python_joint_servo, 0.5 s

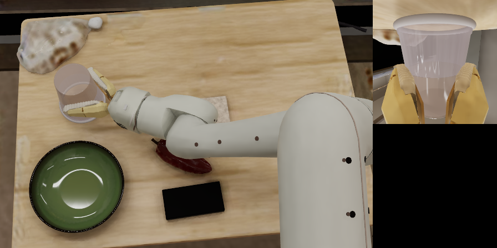R joints -2 68 48 85 -56 -29 -2, 653 216 80, 47 86 -17, -88 48 1, 90. Camera 159 15 1083, 37 -2 -93, -6 -100 0
arm.servo_j([-0.027, 1.195, 0.836, 1.486, -0.974, -0.508, -0.028])
arm.gripper.move(0.090)

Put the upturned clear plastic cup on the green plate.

arm.servo_j([-0.103, 1.003, 0.894, 1.740, -1.045, -0.527, 0.061])
arm.gripper.move(0.085)
